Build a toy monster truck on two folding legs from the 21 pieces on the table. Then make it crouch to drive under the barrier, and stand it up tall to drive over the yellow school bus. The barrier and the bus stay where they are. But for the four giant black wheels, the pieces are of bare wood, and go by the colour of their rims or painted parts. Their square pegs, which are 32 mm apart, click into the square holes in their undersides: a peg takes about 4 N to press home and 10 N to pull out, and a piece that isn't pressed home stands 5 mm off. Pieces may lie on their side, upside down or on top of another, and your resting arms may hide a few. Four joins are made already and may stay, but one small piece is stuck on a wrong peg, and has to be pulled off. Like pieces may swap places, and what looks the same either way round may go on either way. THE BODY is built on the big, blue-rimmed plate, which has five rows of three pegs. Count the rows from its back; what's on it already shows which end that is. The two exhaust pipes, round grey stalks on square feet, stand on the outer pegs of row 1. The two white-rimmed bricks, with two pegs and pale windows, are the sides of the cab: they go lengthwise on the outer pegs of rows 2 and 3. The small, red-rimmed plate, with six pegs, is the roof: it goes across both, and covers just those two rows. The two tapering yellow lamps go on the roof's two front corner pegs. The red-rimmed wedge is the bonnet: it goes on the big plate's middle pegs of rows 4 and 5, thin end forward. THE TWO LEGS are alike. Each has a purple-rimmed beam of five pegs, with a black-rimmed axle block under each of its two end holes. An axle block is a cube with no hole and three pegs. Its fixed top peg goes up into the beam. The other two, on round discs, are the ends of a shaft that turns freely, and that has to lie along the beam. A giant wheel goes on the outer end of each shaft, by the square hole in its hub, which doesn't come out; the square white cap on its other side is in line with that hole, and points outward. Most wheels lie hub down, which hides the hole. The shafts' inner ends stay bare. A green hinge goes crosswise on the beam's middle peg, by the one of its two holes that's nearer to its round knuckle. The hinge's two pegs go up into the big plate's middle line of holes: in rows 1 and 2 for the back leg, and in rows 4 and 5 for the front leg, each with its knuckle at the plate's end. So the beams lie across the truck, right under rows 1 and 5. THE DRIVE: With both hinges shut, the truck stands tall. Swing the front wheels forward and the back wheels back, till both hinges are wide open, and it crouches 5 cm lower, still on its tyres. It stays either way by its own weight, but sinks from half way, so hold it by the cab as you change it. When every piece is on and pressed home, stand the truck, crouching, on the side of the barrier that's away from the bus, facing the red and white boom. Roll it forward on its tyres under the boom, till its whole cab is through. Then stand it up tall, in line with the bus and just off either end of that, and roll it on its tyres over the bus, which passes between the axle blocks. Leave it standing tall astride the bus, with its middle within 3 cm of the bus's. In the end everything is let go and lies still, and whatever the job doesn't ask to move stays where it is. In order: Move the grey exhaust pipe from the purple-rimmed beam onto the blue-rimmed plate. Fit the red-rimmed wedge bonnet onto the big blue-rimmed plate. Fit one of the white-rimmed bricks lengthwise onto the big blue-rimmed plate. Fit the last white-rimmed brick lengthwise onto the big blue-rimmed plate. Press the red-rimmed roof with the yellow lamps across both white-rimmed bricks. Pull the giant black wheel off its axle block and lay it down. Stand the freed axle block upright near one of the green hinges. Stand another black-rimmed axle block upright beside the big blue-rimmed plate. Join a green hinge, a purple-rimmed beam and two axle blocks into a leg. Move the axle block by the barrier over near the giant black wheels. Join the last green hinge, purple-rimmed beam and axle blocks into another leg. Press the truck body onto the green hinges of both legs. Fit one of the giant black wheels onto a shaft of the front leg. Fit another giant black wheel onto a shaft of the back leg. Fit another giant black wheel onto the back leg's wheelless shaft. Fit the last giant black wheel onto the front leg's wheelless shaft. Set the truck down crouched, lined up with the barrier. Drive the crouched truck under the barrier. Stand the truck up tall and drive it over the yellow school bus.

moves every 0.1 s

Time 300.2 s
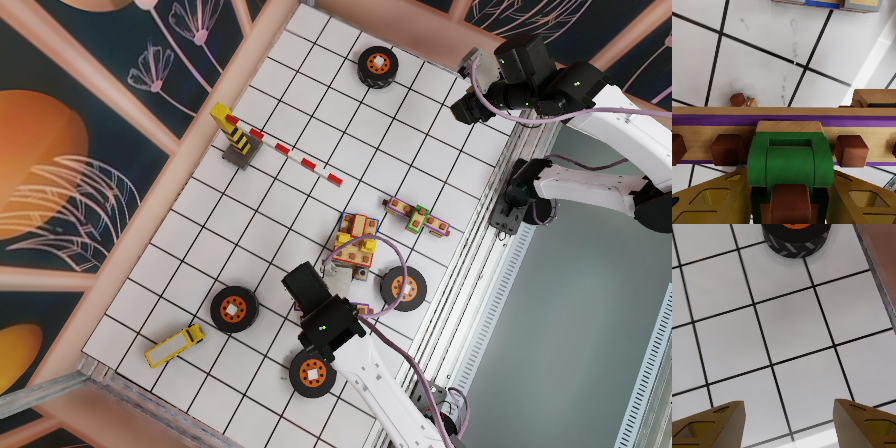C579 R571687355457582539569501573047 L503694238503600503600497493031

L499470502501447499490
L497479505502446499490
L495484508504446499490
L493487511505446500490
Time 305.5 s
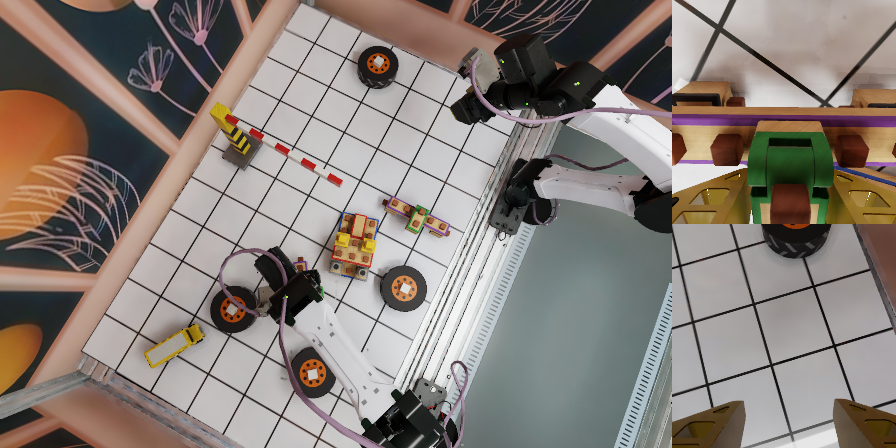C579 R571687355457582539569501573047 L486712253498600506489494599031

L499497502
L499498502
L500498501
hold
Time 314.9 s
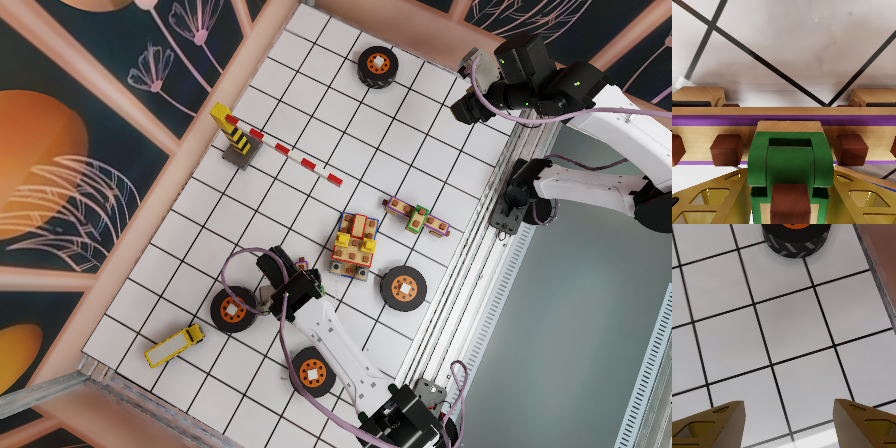C579 R571687355457582539569501573047 L487715253498600505488495599031

L507526504502500494490
L507524504502500494490
L504512500501500497490
L502501496500500500490
L502501497
L502502497
L502502498
L502502498
L502502498
L502502498
L502502498
L502502499
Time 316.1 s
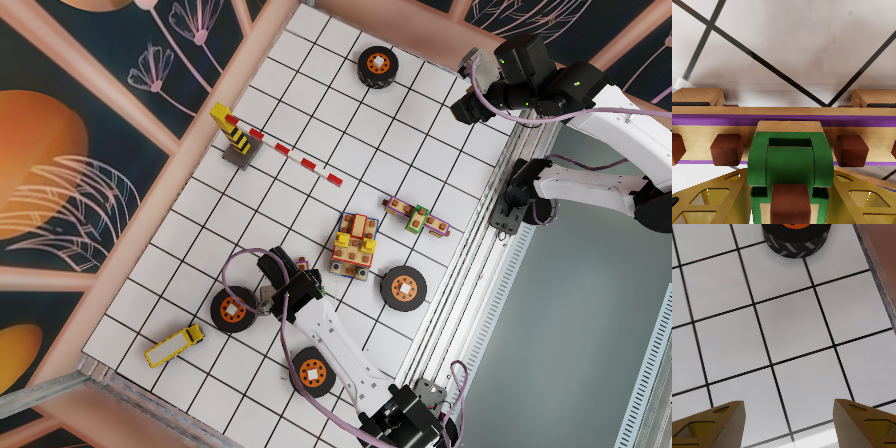C579 R571687355457582539569501573047 L487716253498600505488494599031

L502502499
L501502499
L501502499
L501502499
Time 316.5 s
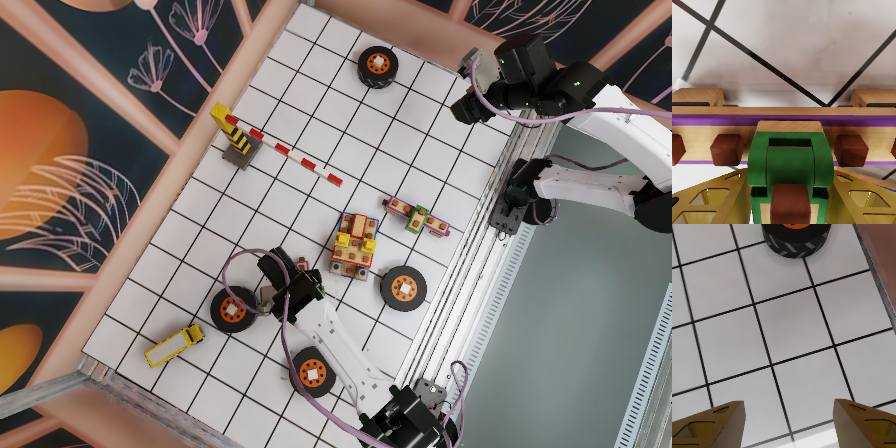C579 R571687355457582539569501573047 L487716253498600506488494599031

L501501500499500499521
L500500500499500500521
L499500500499500500515
hold
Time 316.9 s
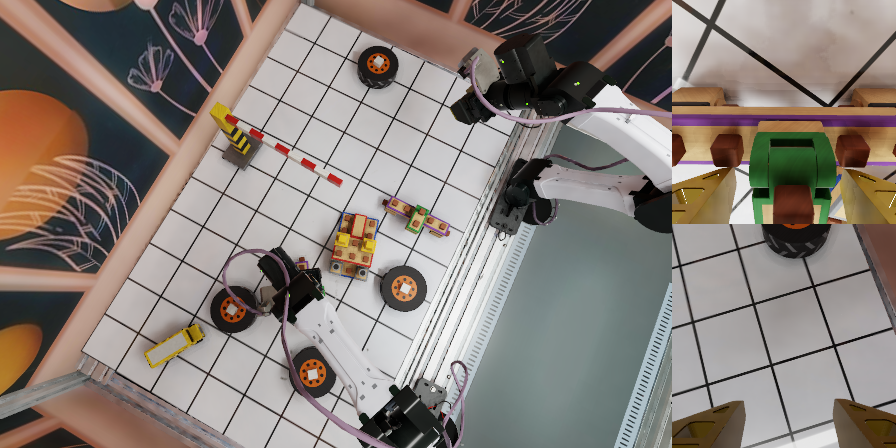C579 R571687355457582539569501573047 L487716253498600505488494599051

L505483493496500497500
L512467485493500494500
L515447496494503495500
L516432510496507498500
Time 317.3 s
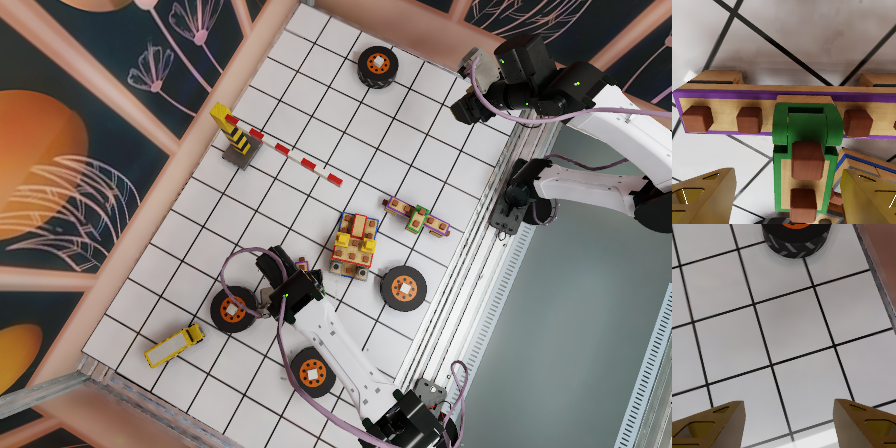C579 R571687355457582539569501573047 L488711252501600502488498599051

L529442535499514500532
L544463550499521500532
L553494555498523500518
L551510556498521500500
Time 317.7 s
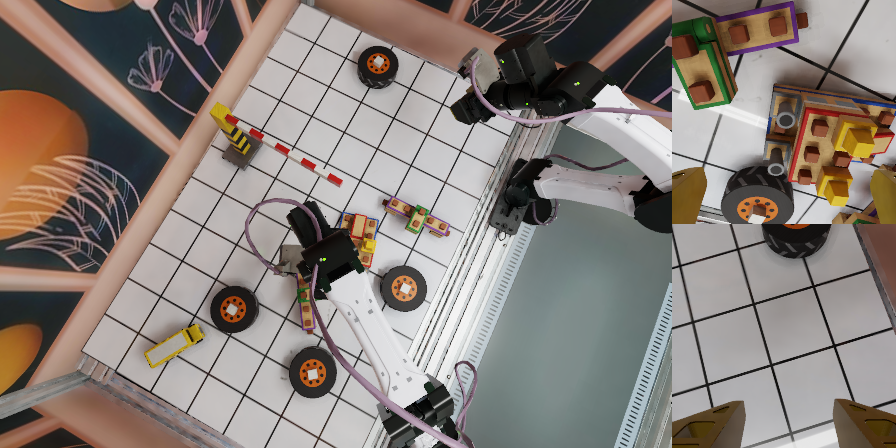C579 R571687355457582539569501573047 L503695271498600508511492599082

L539519543500516501500
L528521537502512502500
L516524517500507501500
L507530503497503500500
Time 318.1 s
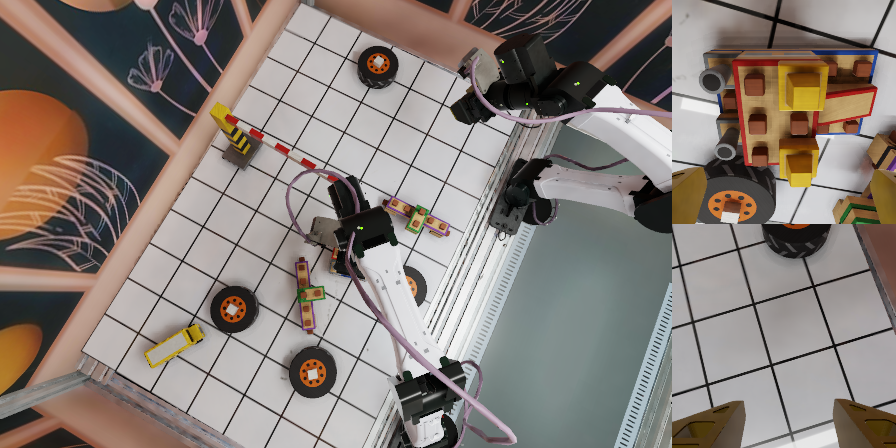C579 R571687355457582539569501573047 L515701280499600508524492597082

L501525498496501499500
L498514501
L496504506
L496503505
